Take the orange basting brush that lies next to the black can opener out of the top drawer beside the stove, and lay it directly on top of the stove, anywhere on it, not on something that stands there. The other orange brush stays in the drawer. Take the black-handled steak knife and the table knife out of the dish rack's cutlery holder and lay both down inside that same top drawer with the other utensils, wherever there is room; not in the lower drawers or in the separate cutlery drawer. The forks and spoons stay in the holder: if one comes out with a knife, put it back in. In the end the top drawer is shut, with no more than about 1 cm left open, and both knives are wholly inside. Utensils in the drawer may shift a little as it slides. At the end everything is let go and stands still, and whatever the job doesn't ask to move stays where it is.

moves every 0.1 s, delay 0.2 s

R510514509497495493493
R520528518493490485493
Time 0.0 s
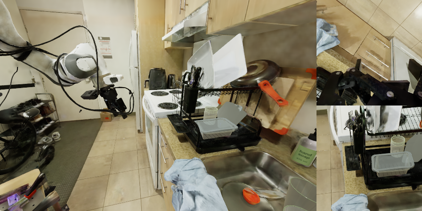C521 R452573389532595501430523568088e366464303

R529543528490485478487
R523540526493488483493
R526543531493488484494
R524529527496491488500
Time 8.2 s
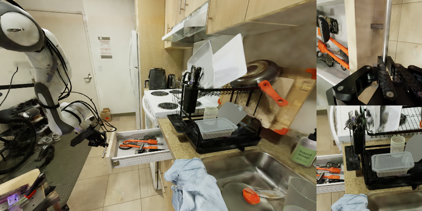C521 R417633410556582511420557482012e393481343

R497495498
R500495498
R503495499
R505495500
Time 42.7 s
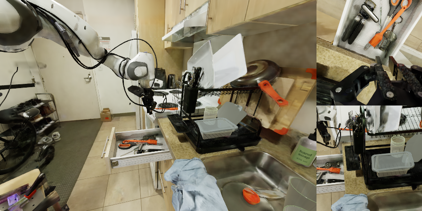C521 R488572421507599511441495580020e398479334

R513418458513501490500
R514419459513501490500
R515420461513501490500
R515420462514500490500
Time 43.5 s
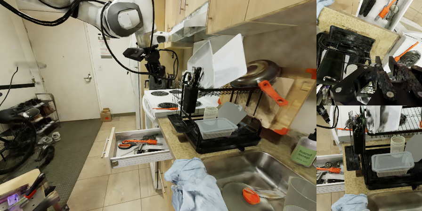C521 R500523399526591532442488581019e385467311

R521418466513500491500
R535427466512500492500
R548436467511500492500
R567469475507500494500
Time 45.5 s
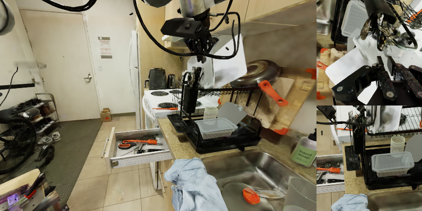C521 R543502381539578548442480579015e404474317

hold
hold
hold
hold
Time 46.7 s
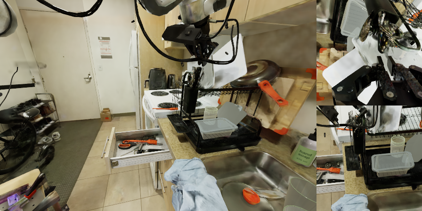C521 R544507383540578548442481579015e405475318

R494508501
R493505500
R493504500
R493504500
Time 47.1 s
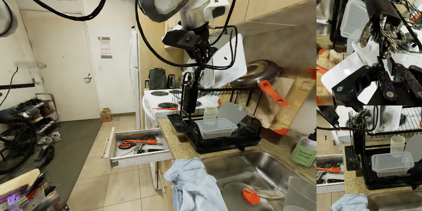C521 R544509384540578548442481579015e405475318

R493504500
R493503500
R493501499
R494499498501500501485
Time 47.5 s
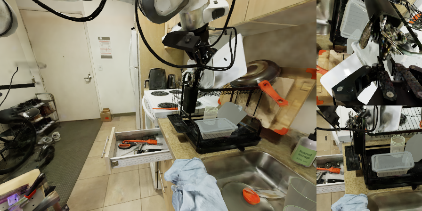C521 R544510384540578548442481579015e404475318

R496498497501500500485
R498498497500500500488
R499500498500500500495
R500500499500500501495
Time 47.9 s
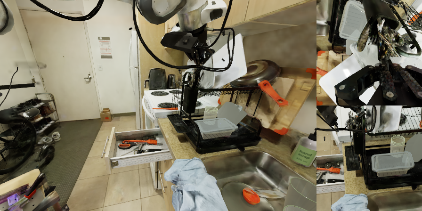C521 R543510384540578549442480579005e403474317

R500500499500500501495
R500500500
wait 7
R500495499
R500489497
R501484496503501496495
R501479495506502491495
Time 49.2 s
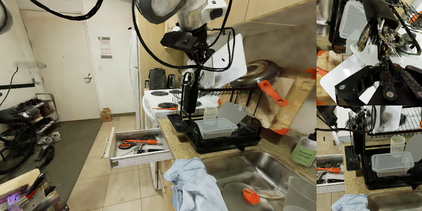C521 R543509383539578549442480579005e403473317

R502473494511504486495
R501470493514505481495
R499473493515506478495
R497476494516507477495
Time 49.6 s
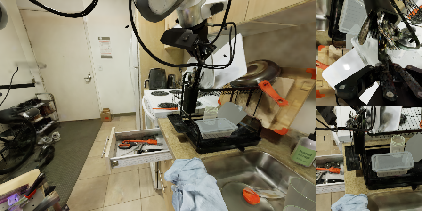C521 R544502382549568555441479578005e399472315

R496478494516507477495
R495478493515507478495
R495478492514508478495
R495477491513508478495
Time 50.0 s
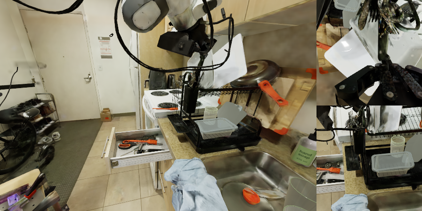C521 R545495381564545563440477577005e393469311

R496477490512508480495
R497477489510508482495
R498471486505507488495
R500465486501506493495
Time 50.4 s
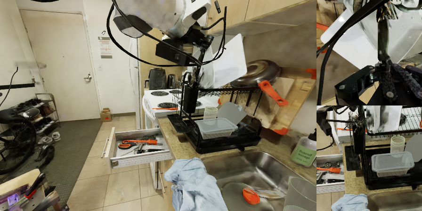C521 R544488380573522565439477576005e389467310

R502451484499505496495
R505440481498505498495
R507433479499505499495
R508430479500505500495
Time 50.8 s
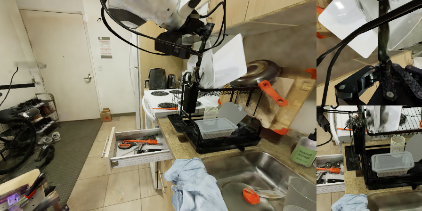C521 R543473377575518564439480577005e387467308

R502440481500504501495
R497450483
R497470488
R499485492
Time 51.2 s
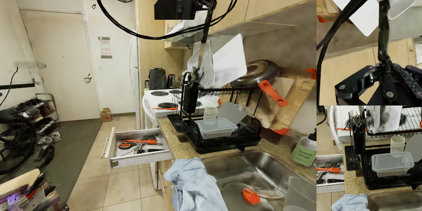C521 R543456372576518562441481578005e386466306

R502496496
R504501498
R504502499
R504501499
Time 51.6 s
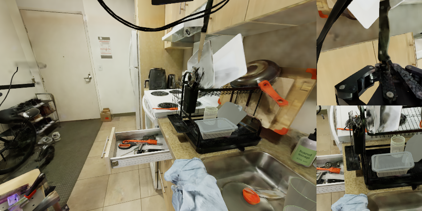C521 R542452370576518562441480578005e384466305

R504501500
R503500501
R502499501
R502498501
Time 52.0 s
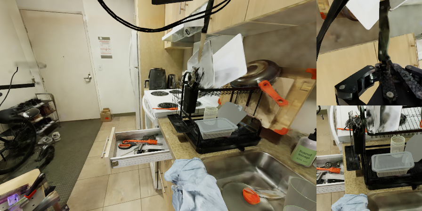C521 R542453370577519561442480579005e385466305

R502497500
R502497500
R502498499
hold
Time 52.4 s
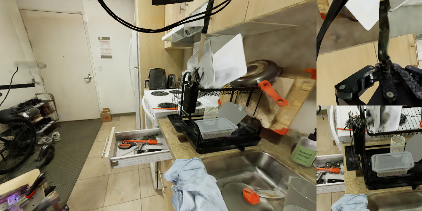C521 R542452370577519561442480579005e385466305

hold
hold
hold
hold
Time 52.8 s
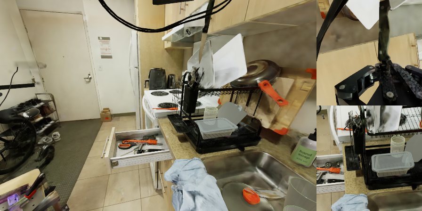C521 R543452370577519561442480579005e385466305

hold
R478500500497499503495
R458499499494498507495
R431500498490497511495
R408503496488496515495
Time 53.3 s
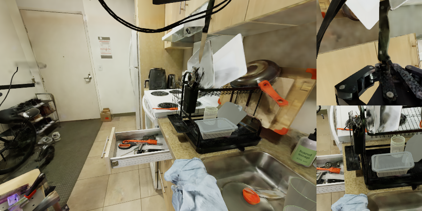C521 R541451370577521560443481580005e382465304

R396517497485495519495
R392530498482495521495
R408555507480496522495
R427574515480497522495
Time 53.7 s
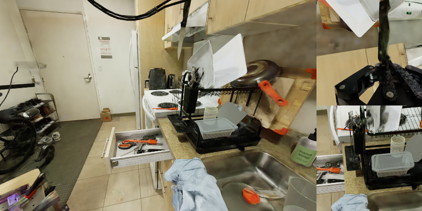C521 R515450374569542558443484580005e369464298

R450589524480498522495
R467596528481498521495
R476595530481498520495
R480592531482498519495
